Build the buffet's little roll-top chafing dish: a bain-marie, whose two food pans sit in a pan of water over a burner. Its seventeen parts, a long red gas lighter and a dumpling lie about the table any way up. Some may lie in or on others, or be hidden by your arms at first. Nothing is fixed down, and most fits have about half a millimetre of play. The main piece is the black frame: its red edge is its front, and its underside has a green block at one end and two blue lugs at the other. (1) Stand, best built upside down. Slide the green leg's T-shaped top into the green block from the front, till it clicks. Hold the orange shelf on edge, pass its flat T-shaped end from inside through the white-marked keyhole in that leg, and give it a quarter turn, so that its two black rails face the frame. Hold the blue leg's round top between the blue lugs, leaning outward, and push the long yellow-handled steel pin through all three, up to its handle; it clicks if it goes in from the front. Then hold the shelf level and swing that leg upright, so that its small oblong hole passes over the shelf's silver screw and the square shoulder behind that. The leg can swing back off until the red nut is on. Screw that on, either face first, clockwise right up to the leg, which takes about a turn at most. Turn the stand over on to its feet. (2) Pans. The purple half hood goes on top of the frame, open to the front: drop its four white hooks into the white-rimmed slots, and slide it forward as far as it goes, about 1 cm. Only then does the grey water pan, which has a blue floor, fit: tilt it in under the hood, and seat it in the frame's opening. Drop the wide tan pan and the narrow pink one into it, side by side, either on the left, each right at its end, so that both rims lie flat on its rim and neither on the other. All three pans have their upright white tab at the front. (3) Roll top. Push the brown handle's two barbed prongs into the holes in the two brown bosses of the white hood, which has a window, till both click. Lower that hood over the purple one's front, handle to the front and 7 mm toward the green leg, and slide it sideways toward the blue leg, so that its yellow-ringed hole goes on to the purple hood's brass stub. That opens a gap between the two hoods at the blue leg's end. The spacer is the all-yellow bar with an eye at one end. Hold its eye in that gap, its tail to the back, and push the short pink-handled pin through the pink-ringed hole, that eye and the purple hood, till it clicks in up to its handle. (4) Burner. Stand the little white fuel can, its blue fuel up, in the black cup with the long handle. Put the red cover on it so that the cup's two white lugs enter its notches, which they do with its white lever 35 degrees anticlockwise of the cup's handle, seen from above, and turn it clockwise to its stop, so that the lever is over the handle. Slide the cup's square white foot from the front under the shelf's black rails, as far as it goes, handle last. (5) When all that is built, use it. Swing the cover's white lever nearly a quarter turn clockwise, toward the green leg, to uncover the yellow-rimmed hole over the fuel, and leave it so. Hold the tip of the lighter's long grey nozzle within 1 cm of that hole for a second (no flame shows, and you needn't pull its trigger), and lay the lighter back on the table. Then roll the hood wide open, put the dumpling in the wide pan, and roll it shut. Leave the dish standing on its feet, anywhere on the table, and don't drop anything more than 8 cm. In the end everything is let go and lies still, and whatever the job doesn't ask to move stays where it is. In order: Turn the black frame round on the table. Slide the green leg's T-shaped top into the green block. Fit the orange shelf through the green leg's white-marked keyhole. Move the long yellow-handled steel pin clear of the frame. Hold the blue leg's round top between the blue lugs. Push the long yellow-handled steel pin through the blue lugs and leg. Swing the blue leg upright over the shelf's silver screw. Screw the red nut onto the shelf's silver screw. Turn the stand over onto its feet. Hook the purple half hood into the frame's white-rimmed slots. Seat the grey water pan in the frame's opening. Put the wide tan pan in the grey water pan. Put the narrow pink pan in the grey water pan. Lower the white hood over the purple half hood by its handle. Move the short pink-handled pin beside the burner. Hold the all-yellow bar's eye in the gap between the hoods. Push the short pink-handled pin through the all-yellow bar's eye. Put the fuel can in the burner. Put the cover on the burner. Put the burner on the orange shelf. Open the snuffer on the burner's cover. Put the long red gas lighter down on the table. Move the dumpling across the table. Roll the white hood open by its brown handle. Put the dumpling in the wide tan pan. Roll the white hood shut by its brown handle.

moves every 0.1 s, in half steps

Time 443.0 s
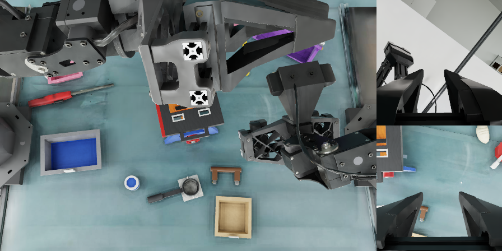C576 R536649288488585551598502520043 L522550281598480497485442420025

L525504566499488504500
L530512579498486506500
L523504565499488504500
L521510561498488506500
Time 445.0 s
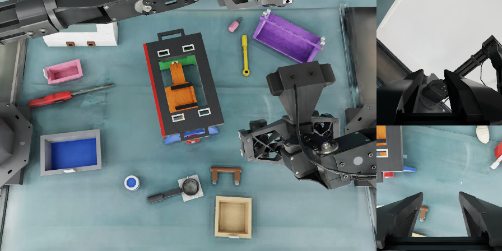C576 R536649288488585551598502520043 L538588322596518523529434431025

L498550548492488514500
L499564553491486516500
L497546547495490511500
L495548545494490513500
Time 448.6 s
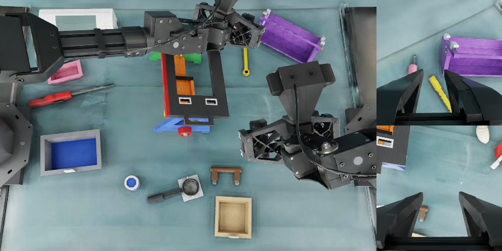C576 R536649288488585551598502520043 L532668357550562561583487446025

L511644449508492527500
L499640443498490523500
L490636444489492516500
L482634453480490511500
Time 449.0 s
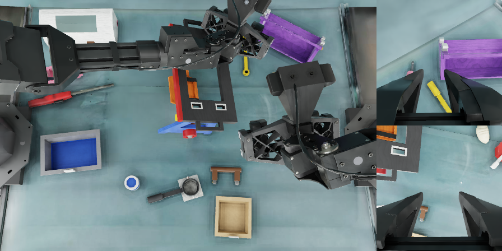C576 R536649288488585551598502520043 L535669355547557567583499444025

L475624473491484516500
L469618485504480522500
L486604485503484517500
L497596493497488508500
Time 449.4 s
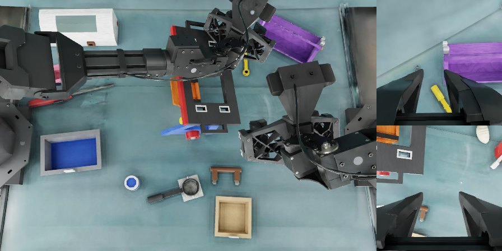C576 R536649288488585551598502520043 L536669355543552574584507446025

L504590491492492504500
L503582492490492500500
L500578493488492499500
L500572493487490498500
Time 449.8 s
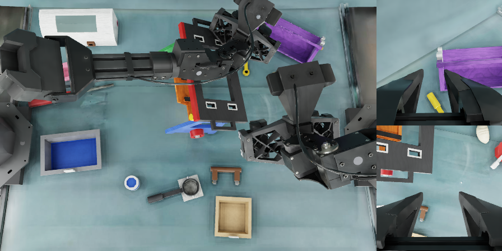C576 R536649288488585551598502520043 L539670356544548575583509445025

L497570493487490498500
L497566493487490498500
L497562493487490498500
L499556494488490496500
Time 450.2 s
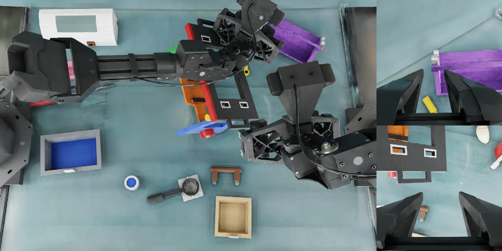C576 R536649288488585551598502520043 L541670357545547576583508445025

L496554495488490496500
L492554494487490498500
L490554493487490498500
L489556492486490500500
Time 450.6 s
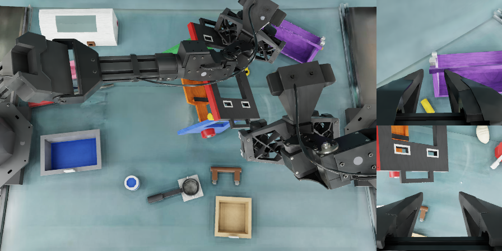C576 R536649288488585551598502520043 L542670357546547576583508445025

L489554492486490500500
L489556492486490500500
L489554492486492500500
L487554491486492500500
L486556492486490500500
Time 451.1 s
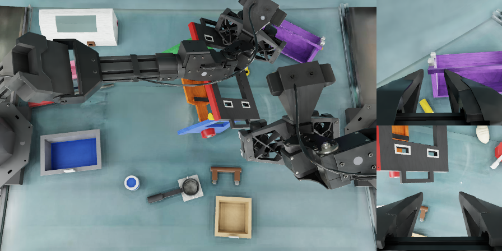C576 R536649288488585551598502520043 L543670357546547575583507445025

L486556492487490501500
L486554492487490501500
L487554491486490500500
L487554491487490501500
L487556491487490501500
L487554491487490501500
L486554492487490501500
R500500500 L500500500500500500500
R500500500
L498508499
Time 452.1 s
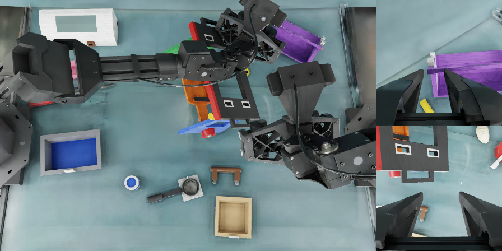C576 R536649288488585551598502520043 L543670357547546575582509444025

L496508499
L496506499
L498504499
L500502500498500499500
L501500498
hold
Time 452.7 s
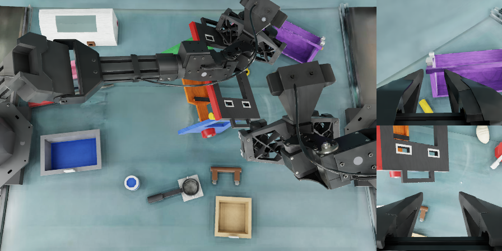C576 R536649288488585551598502520043 L543670356547546575582509443025

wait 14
R498500499 L496512499496496499500
L492522497494494498500
L491530496491492499500
R497500498 L492528497491494499500
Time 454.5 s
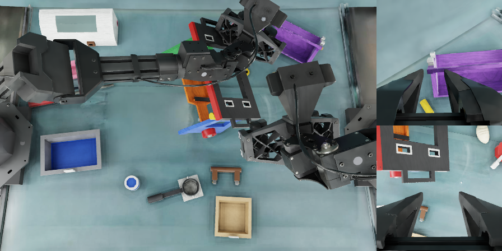C576 R536649288488585551598502520043 L543670357547546575582509444025

L490532498491492499500
L490540493490492498500
L489544492487490498500
L487552491487490498500
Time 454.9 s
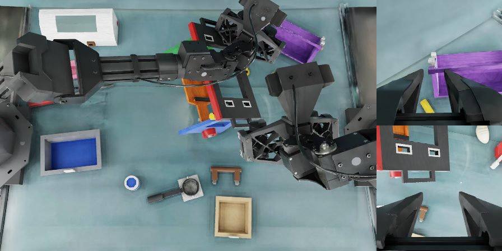C576 R536649288489585551598501520043 L543670357546546576583508444025

L486554492484488499500
L486554492486490500500
L489556492486490500500
L489554492486492500500
